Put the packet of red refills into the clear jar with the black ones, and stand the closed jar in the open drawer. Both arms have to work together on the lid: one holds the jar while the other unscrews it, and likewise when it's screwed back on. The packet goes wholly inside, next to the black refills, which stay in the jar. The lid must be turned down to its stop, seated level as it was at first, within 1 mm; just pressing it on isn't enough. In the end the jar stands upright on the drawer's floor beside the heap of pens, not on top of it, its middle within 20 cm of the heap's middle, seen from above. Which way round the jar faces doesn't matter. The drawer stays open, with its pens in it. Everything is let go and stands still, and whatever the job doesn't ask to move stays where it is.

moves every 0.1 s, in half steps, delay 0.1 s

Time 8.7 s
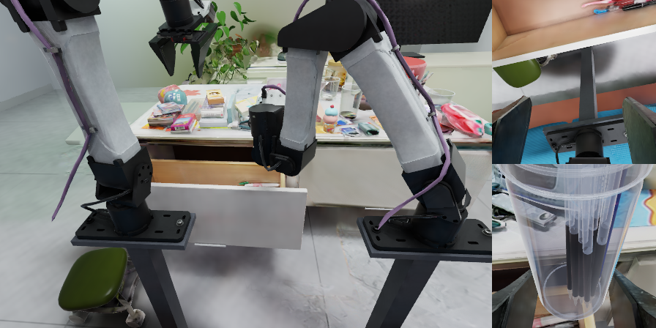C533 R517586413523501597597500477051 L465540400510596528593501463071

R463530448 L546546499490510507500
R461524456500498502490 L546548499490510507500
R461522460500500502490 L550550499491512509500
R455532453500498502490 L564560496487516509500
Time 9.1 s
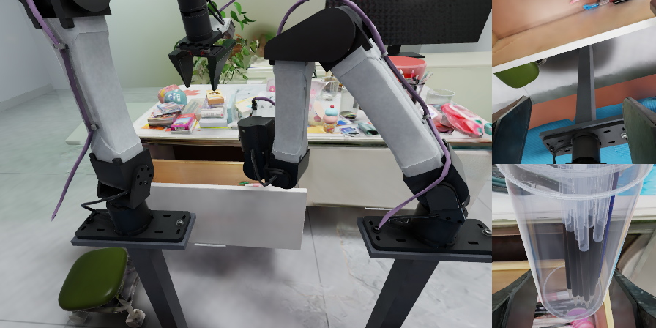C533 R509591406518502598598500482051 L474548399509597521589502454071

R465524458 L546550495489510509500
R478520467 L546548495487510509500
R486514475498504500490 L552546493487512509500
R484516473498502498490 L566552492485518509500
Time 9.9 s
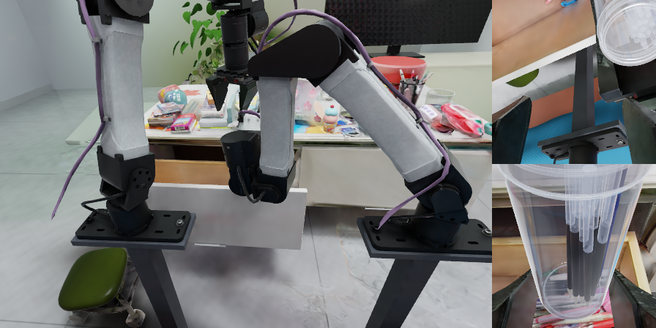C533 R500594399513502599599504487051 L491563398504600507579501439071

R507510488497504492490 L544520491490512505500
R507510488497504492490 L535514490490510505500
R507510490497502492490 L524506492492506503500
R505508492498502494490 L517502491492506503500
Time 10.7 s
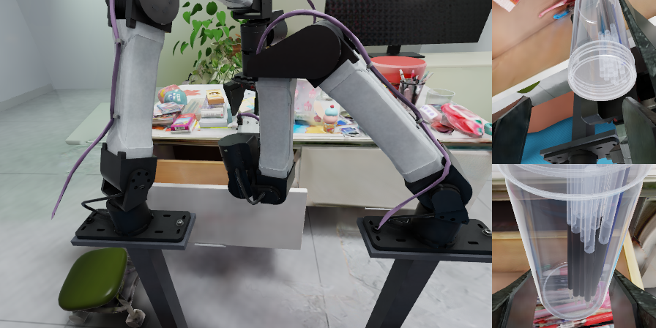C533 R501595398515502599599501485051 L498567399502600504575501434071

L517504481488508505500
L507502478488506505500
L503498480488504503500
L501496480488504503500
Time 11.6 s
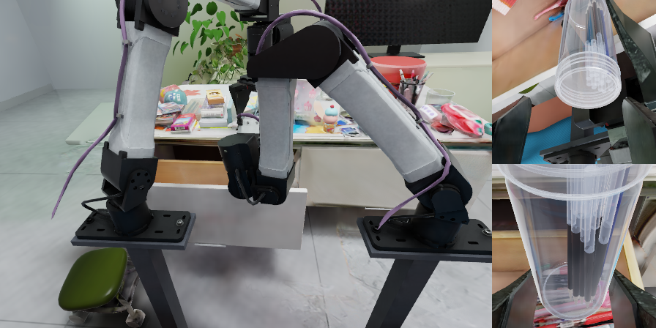C533 R501596398515502599599501485051 L501568398501600501574500432071

L497498490
L498498496
hold
hold
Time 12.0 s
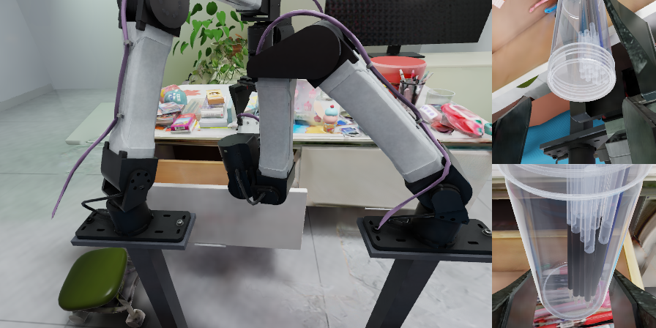C533 R501596398515502599599501485051 L500568397501600498573498431071

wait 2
L502502502502508500500
L502502502502518500500
L504504502500530500500
L504504502500542498500
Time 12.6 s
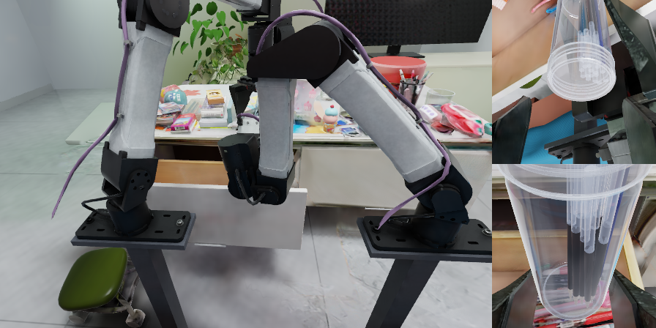C533 R501596398515502599599501485051 L500568397501600498568498427071

L504506504500548498500
L506506504500552498500
L506506504500554498500
L506508504500554496500
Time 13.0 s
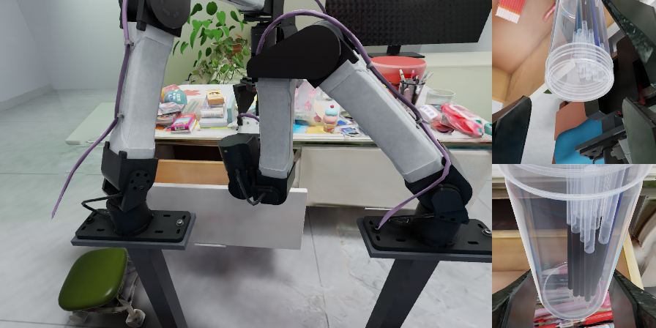C533 R501596398515503599599501485051 L501568397501600497549497413071

L506508504500548496500
L504510502500542498500
L504520502502530498500
L502532500502518498500
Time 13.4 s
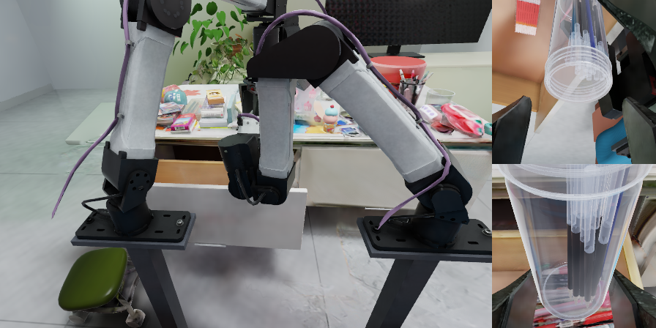C533 R501596398515503599599501485051 L501568397501600496529496405071

L502538500502508498500
L504534504
L508522507504502496492
L508516505504502496492
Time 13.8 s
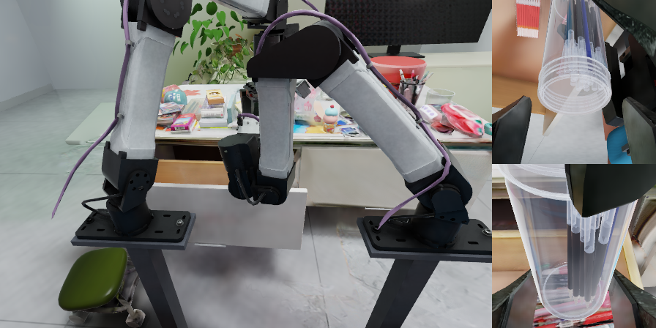C533 R501596398515503599599501485051 L501572396500600495526496404068

L506514504504502496495
L506514504
L504514504
L504512502
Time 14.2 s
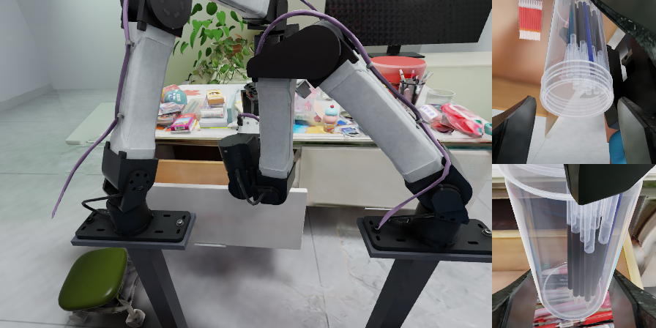C533 R501596398515503599599501485051 L501573397500600496526496403063

L504510502502500498479
L504504502502500498479
L504500502502500498486
L502500504502500498488
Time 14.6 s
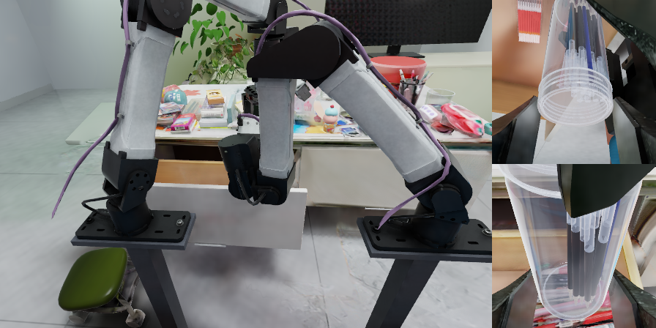C533 R501596398515503599599500485052 L501574396501600496525496403055

L502498504502500498488
L502498504502500498488
R498498502500500500522
R498498502500500500522
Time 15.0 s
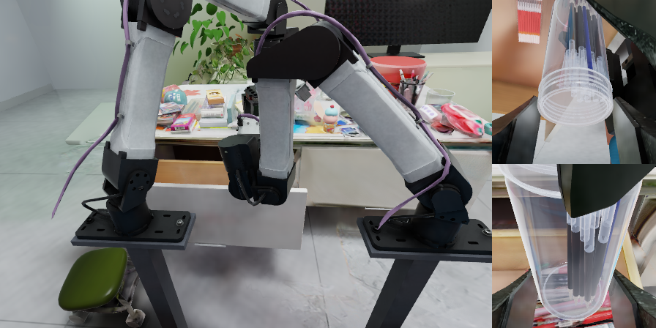C533 R501596398515503599599500485054 L501574396501600496525496403055

R498496502500500500518
L496496496
L496496496
L496496496
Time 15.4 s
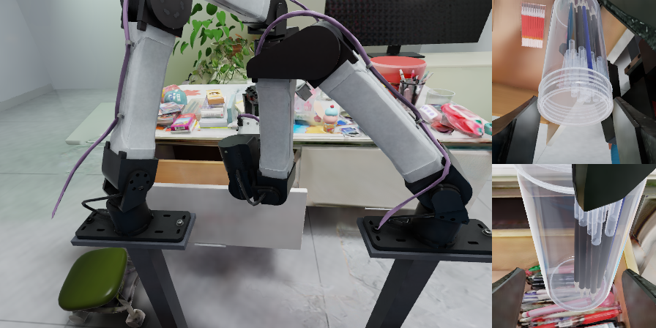C533 R501596398515503599599500485072 L502575397502600497525497403055

L496494496
L496494496498482502490
L496494496498466502490
R500498504 L496496496498436502490
R500498506 L496496498498412502490
R501498510 L498494498498410502490
R499498512 L496496504498416502490
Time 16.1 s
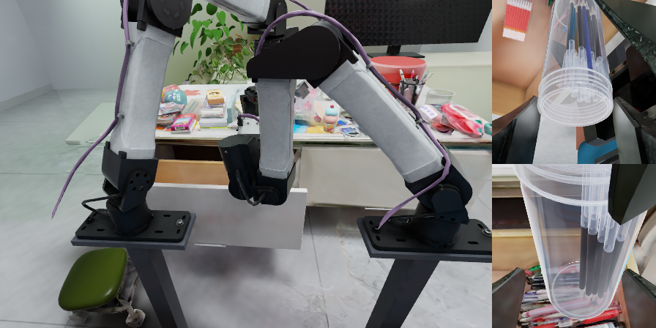C533 R501596398515503599599500485072 L502575396503600497552496414055

R499498510 L498496506498440502490
R499498510 L500496506498460502490
R499498510 L500496506498474502490
R501498510 L498496506498482502490
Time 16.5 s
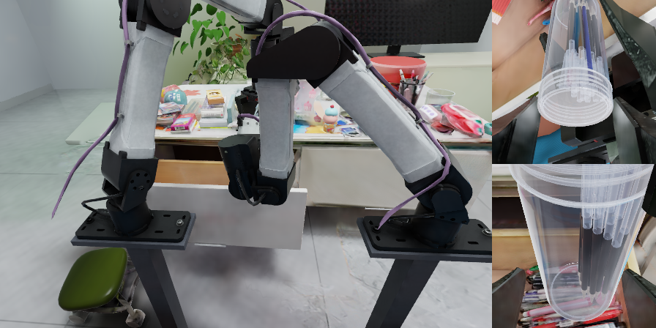C533 R501596398515503599599500485072 L502574396503600498568496427055

R501498510500500500490 L499496508498486502490
R499498508500500500490 L499496508498488502490
R496496504500500500494 L496498506498492502490
R496498502 L494504500498494502490
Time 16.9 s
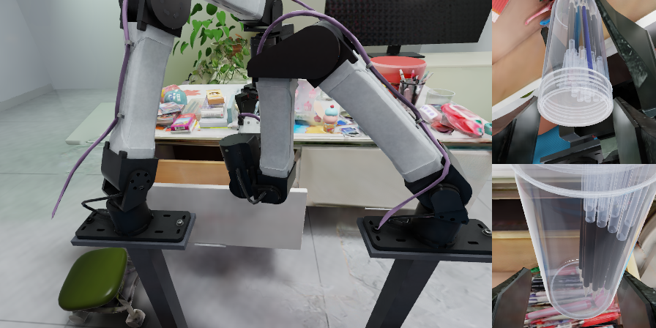C533 R501596399515503599599501485063 L503573397503600498572496430055

L496506498
L498504498
R500500500500500500474 L498504498
R500500500500500500474 L498504498
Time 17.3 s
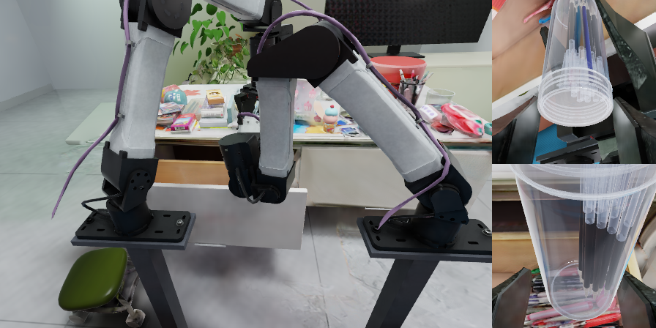C533 R501596399516503599599500484054 L502573397502600498573497432055

R498498500500500500483
R498498500500500502487 L504504498
R498498500500500502487 L504502498
R498500500500500502487 L504504498
R498500500 L504504500498480500490
R500500498 L502504500498458500490
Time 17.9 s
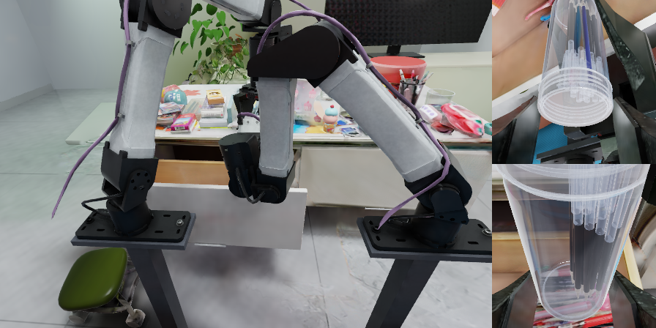C533 R501596399515503599599500485051 L502573397502600498573497432055

R500498500 L504502500498416500490
L504502498498382500490
L504502498498358500490
L504502498498346500490
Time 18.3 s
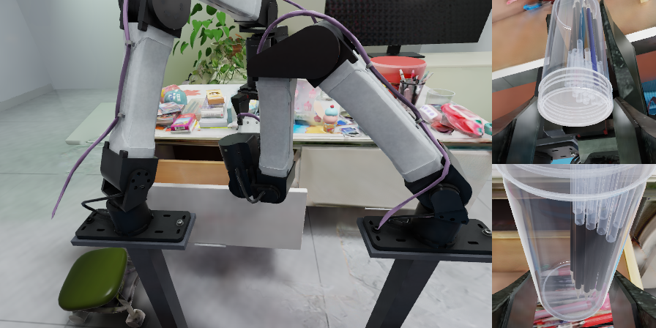C533 R501597399515504599599499485051 L502574397502600498595498470055

R500494500 L506498498500342500490
R500492500 L506496498500340502490
R500490500 L506496498500362502490
R502490500 L506494498500384500490
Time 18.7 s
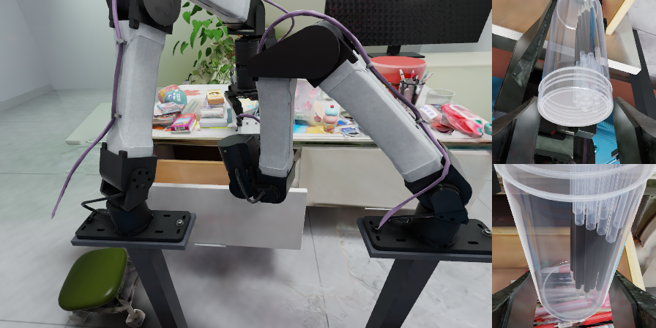C533 R501597399514504599599499486051 L502575398502600498590499543055

R502490500 L502482500502422500490
R500492500 L500472500502454500490
R500492500 L500472498502476500490
R500494500 L498466498504486500490
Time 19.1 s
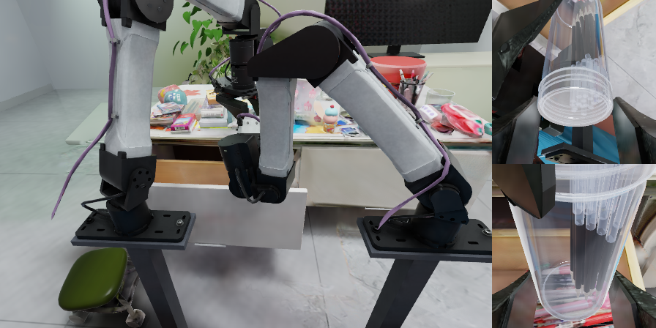C533 R501597399515504599599500485051 L502574398501600498574501567055

R500496500 L498460498504492500490
L496456500504494498490
L496452500
L496452500
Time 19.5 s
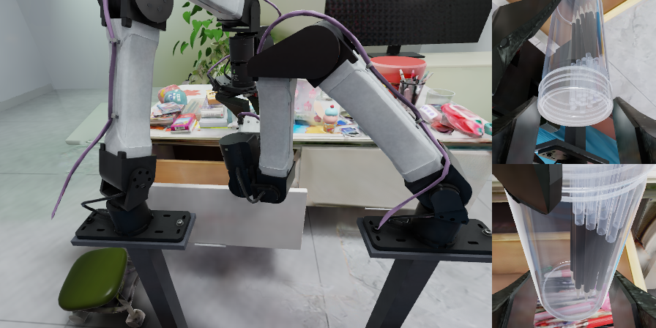C533 R501595399515502599599502485051 L502572398501600497572501570055

L496452498
R502504500 L496454498
R500504500 L496458498506498500490
R500504498 L494464498506498500490
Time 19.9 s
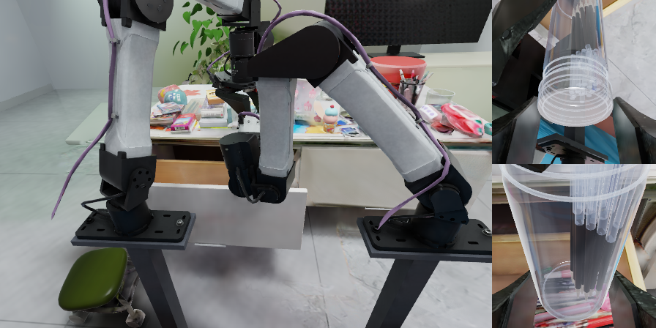C533 R501595399515502599599502485051 L503570398501600497572501570055

L494468498
R500504500 L494470498506498500490
R502504500 L494470500506500500490
L494470500506500500490
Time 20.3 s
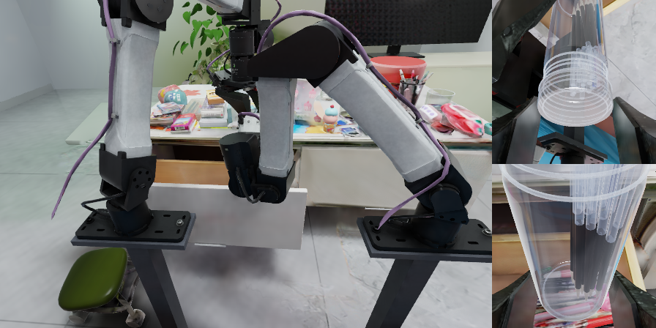C533 R501596399515503599599502485051 L503569398501600497571501570055

L494470500506500500490
L494478500506500500490
L496488500
hold
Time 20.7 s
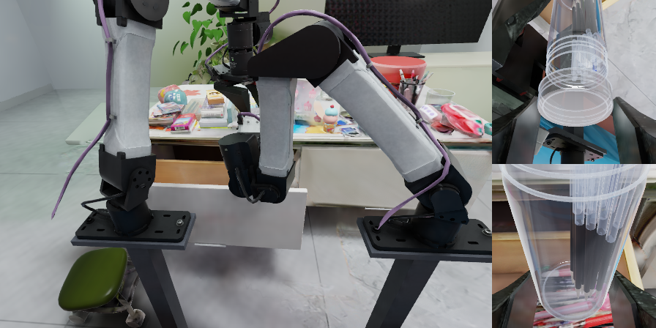C533 R501596399515503599599500485051 L502565398503600499571499570055

L498504502
L498504504
L498504504
L498504504
L498504504
L498504502
L500504502
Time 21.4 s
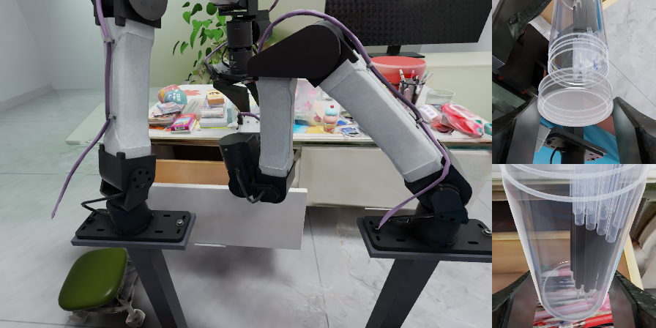C533 R501596399515503599599500485051 L502565398502600500571499570055

hold
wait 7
L500502502500546500490
L500502502502592498490
L500504500502634500490
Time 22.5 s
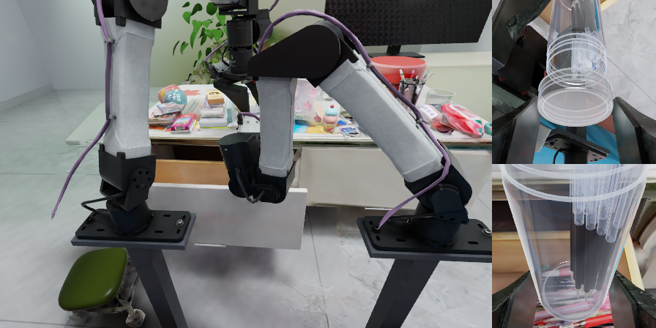C533 R501596399515503599599500485051 L503564399503600501580497561055

L493510490500656502490
L493510484498668504490
L491508485498674504490
L459512493498640504490
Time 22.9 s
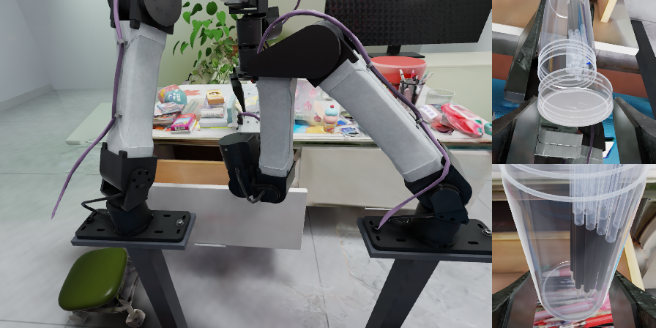C533 R501596399515503599599501485051 L504564399504600501600496492055

L430518498496604504490
L406522502496576504490
L398518508498562502490
L409504518506552496490
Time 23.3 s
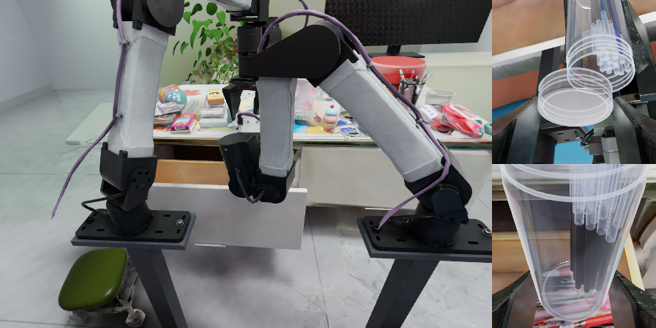C533 R501596399515503599599500485051 L492569397500600494588497452055

L415502521510552493490
L415510519510552493490
L417512519508550496490
L417514521508550496490
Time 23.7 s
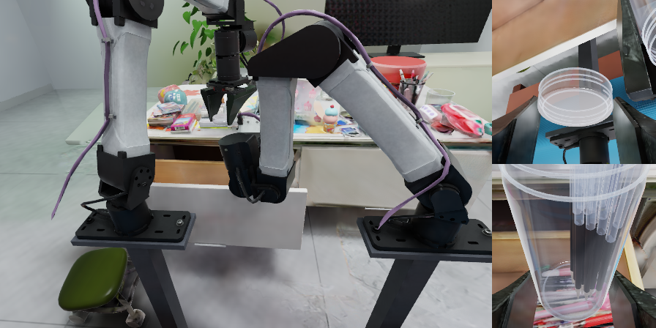C533 R501596399515503599599500485051 L478570399500600494577496436055

L417516523508550496490
L421516521508548496490
R502500500500500502490 L421522521508550496490
R504498498500500506490 L421528521510552495490
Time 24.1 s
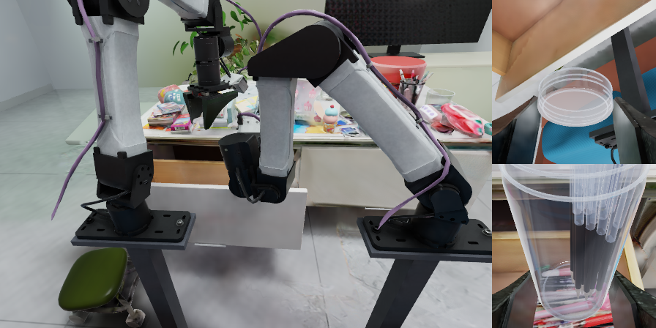C533 R501596399515503599599500485051 L465573401500600494565495424055

R506498498501500508490 L429528519508550496490
R510496497499498516490 L433536520510550495490
R514496497497498522490 L435546522510552495490
R516498497497498522490 L445546518510548495490
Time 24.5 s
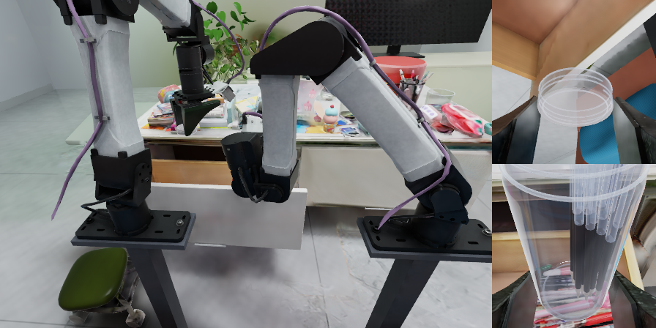C533 R503595398514504599599507486051 L453579402500600493549494413055

R520500499496500526490 L449554521510548497490
R526506500494500528490 L455562523512550497490
R528508498494500528490 L459566521510548497490
R526508498494500528490 L465576520510546497490
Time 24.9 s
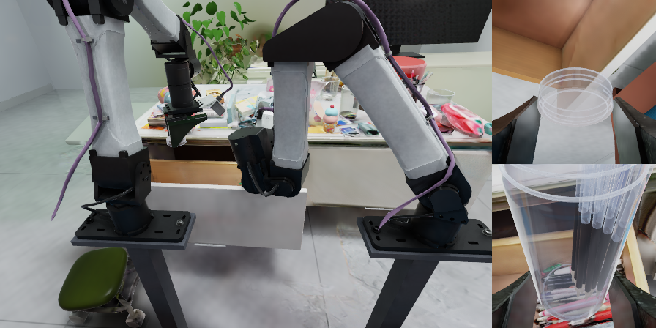C533 R506593397513507599596522486051 L445587403500600494532494405055

R524510496492500529490 L473586522508544497490
R526508496492500531490 L477600517506544498490
R520508501493500522490 L485580513504534498490
R520510499493500522490 L487578513506532498490
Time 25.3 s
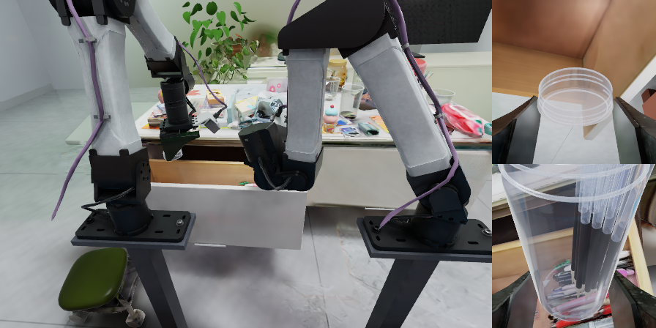C533 R510592396511511599592537486051 L441599403500600494516494401055

R522510499493500522490 L487582515508534497490
R528508496494500526490 L485600509504536498490
R520504499495502520490 L488582503502530498490
R518504499495500522490 L490578507506528498490
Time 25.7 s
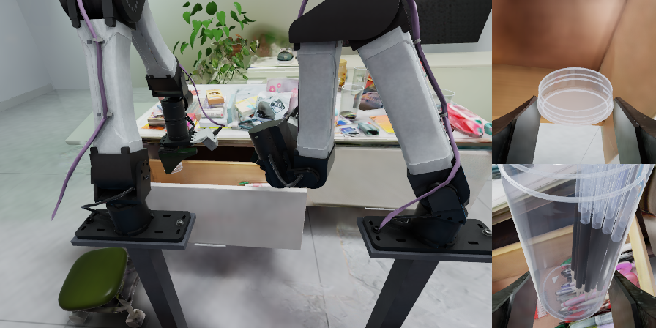C533 R514592395509515599587547485051 L439611404500600494503494400055

R518502499496500526490 L491580509508526497490
R526502498496500528490 L488598503504528498490
R518500501498502524490 L490578499502522498490
R510494501500502526490 L494576498504518498490
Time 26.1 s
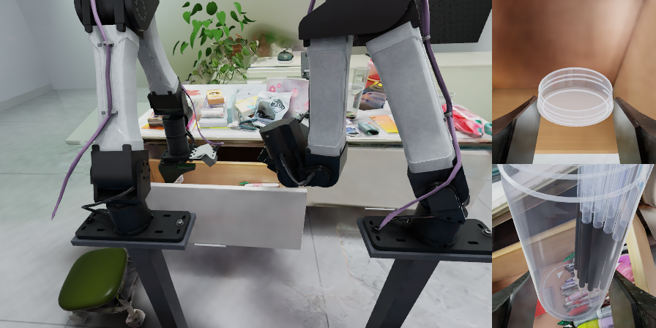C533 R517593394507519598582555484051 L438623405500600494494494400055

R508490501500500528490 L496578500506514498490
R514488503500502530490 L496594492504510498490
R514490503500502528490 L493598484502508498490
R506490506502502526490 L495592486504506498490
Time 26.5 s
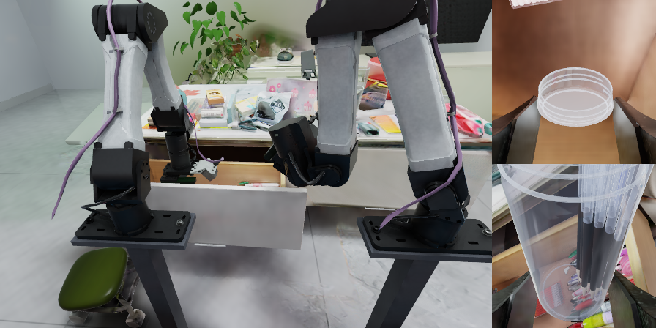C533 R520593393505521598575563482051 L437634404500600495491495401055

R500490506501500518490 L496570494506506500490
R498490506503500514490 L498554498506506498490
R498490506503502510490 L498536502506506498490
R498492506504502508490 L498526502504506498490
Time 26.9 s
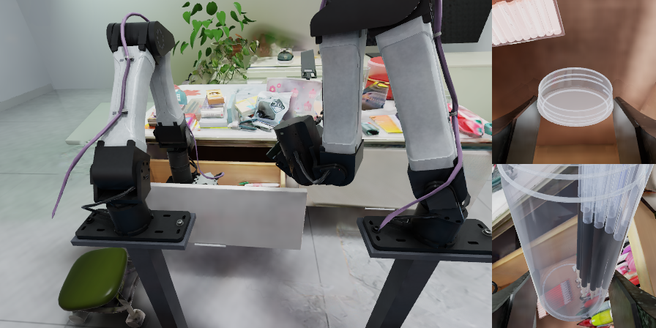C533 R520593393503522597571568482051 L437643404500600496490496401055

R500494506504502506490 L500520500504506498490
R500494506 L500516500502506498490
R502498506 L500512498502506498516
R504504504 L500512496502506498516
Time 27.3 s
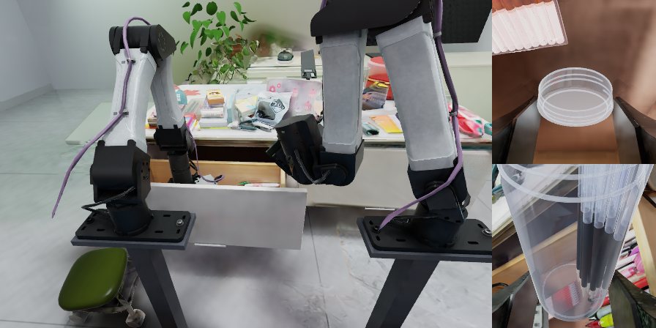C533 R520591394503520598569571483051 L437644404500600497490497401057

R504506502 L500510496502506498513
R504510498 L500510494
R504510498 L499510490
R504510498 L499508488
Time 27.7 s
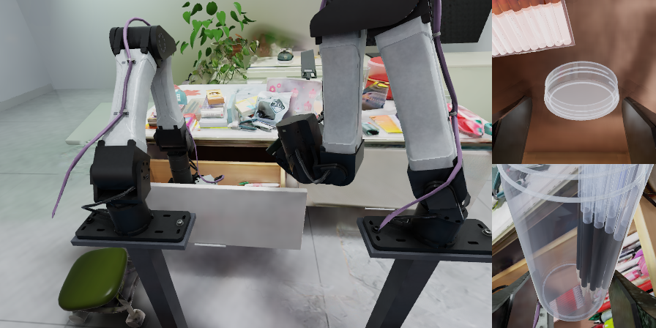C533 R520591394503520598568571484051 L437645405500600498489498401069

R502506498 L499504486
R502504498 L501486488
L502468494
L516442499
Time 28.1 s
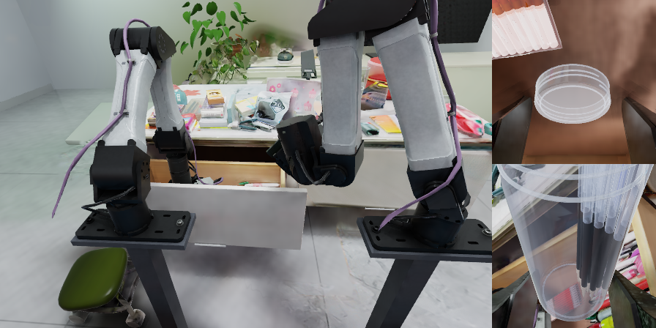C533 R520591394503520598569571483051 L436646403500600497487497401069

L528414504500500500500
L529418508
L554440499498502500500
L575468481494502500500
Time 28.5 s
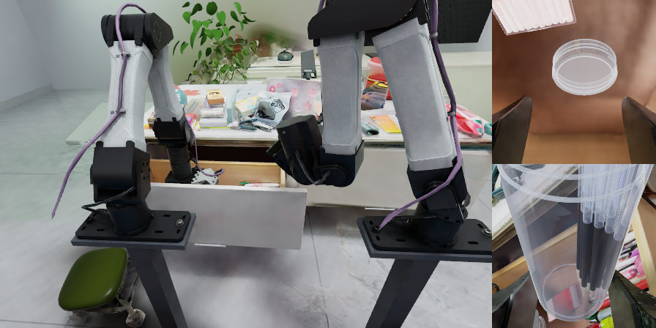C533 R520591394503520598569571483051 L439637406500600501485501401069

L591476474492502501500
L591476480494500500500
L577474485496496500500
L566474494498494500500
